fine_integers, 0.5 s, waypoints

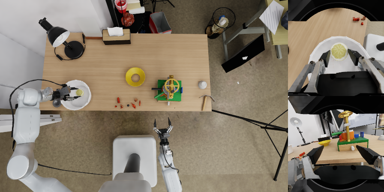R 443 -241 92, 99 8 8, 9 -98 -17, 101. L 634 361 120, 20 -55 -81, -94 -34 0, 58. Camera 474 -110 1127, 13 0 -99, -2 -100 0
44263,-24081,9163,-20105,954,-21681,10140,63443,36086,11961,22112,-15479,7118,5794

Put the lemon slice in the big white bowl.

44263,-24081,9162,-20105,954,-21681,10140,63405,36426,7096,22171,-15444,7094,4539
